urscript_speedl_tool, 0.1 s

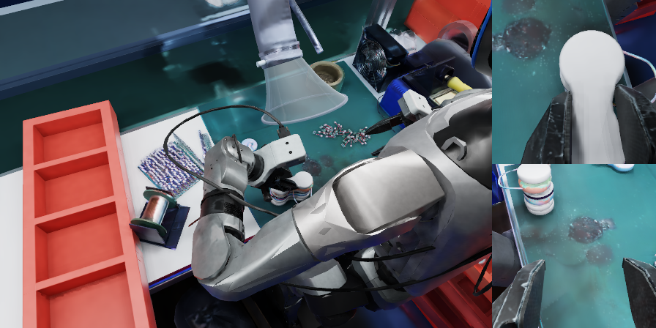R 252 542 396, -87 49 -7, -7 1 100, 43. L 89 580 329, 70 70 15, 22 -1 -98, 21. Camera 642, 0 84 54, 100 0 0

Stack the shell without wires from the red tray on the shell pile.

speedl(in_tool([0.000, 0.000, 0.000, 0.00, 0.00, 0.00]), a=5) # right
rq_move(119) # right
speedl(in_tool([0.000, 0.000, 0.000, 0.00, 0.00, 0.00]), a=5) # left
rq_move(118) # left
